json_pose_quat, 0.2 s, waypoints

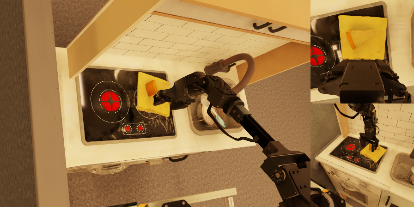R 317 1 68, -1 0 -100, -17 -98 0, 52. Camera 137 504 700, 22 -58 -78, -13 -81 57
{"arm": {"position": [0.317, 0.001, 0.068], "rotation": [0.001, -0.996, 0.087, 0.005], "gripper": 0.052}}

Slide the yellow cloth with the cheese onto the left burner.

{"arm": {"position": [0.317, 0.002, 0.054], "rotation": [0.000, -0.996, 0.086, 0.004]}}
